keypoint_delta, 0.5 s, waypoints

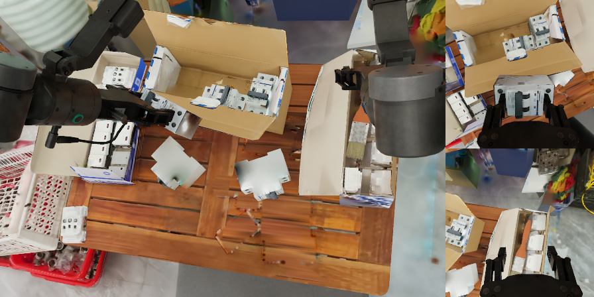R 60 614 298, -1 82 58, 100 0 2, 61. L -260 585 262, 24 92 30, 83 -4 -55, 52. Camera 839, -24 92 30, 97 25 0

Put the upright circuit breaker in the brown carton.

R500500500504500500495500500 L543509534480501527494499495
